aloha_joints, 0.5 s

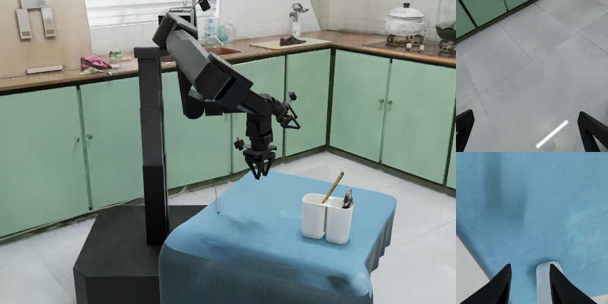R joints -60 68 98 -106 24 58 3, 398 -380 175, 6 -2 -100, 70 72 3, 35. L joints 6 -8 0 86 0 0 -36, 604 268 160, 82 9 -56, 0 -99 -15, 99. Torso joints 114. Base. Camera 261 -2027 856, 2 94 -34, 100 -2 0
[0.097, -0.145, -0.004, 1.505, -0.006, -0.006, -0.631, 0.99, -1.045, 1.186, 1.714, -1.849, 0.419, 1.009, 0.047, 0.35, 0.114, 0.000, 0.000, 0.000]

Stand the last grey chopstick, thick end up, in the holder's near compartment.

[0.097, -0.145, -0.004, 1.505, -0.006, -0.006, -0.631, 0.99, -0.924, 1.174, 1.663, -1.805, 0.151, 0.926, 0.171, 0.37, 0.114, 0.000, 0.000, -0.001]
